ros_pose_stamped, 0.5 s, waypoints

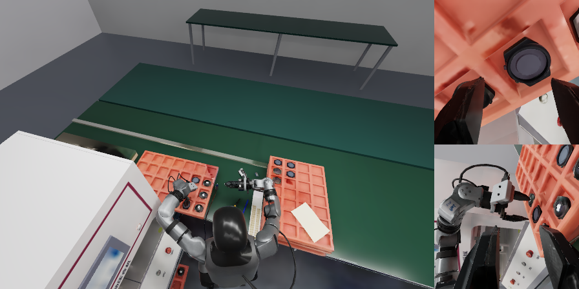R 327 -20 180, 13 99 -11, 20 -13 -97, 34. L 283 227 92, -8 0 -100, -81 -58 6, 57. Camera -128 67 1104, 63 -4 -78, -6 -100 0
right_pose: {position: {x: 0.3274, y: -0.0202, z: 0.1798}, orientation: {x: -0.743, y: -0.032, z: -0.113, w: 0.659}}
right_gripper: {position: 0.0342}
left_pose: {position: {x: 0.2827, y: 0.2273, z: 0.0915}, orientation: {x: 0.889, y: -0.457, z: -0.034, w: 0.017}}
left_gripper: {position: 0.0573}

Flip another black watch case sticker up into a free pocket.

right_pose: {position: {x: 0.3321, y: -0.0235, z: 0.1814}, orientation: {x: -0.753, y: -0.029, z: -0.120, w: 0.646}}
right_gripper: {position: 0.0341}
left_pose: {position: {x: 0.2747, y: 0.2138, z: 0.0900}, orientation: {x: 0.910, y: -0.414, z: -0.006, w: 0.004}}
left_gripper: {position: 0.0584}
